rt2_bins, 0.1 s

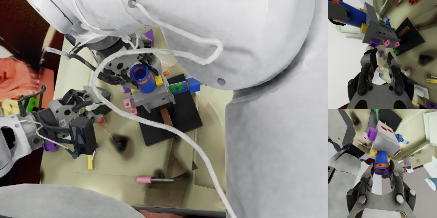R 366 4 263, -7 -11 -99, 78 -63 1, 39. L 342 104 188, 57 -67 -47, -60 6 -80, 24. Camera 105 -205 847, 31 25 -92, 11 -97 -23

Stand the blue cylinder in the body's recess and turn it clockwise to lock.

0 128 127 128 128 128 128 150 128 128 128 128 128 128 203
